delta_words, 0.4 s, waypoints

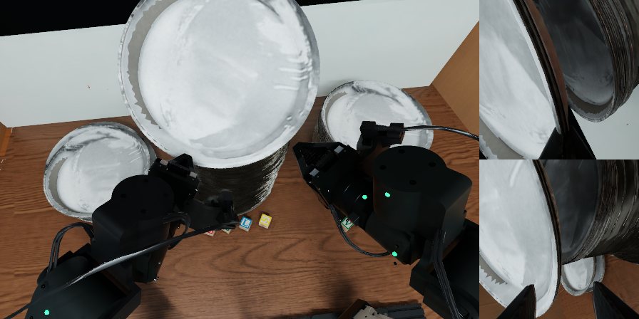R 90 399 213, -47 43 77, 49 86 -17, 38. L -97 421 218, 16 40 90, -40 86 -31, 4. Camera 912, -2 89 46, 100 2 0

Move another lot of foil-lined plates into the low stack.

R left 26 down 19 away 39 tipaway 0 open 1 L down 2 tipaway 0 close 4
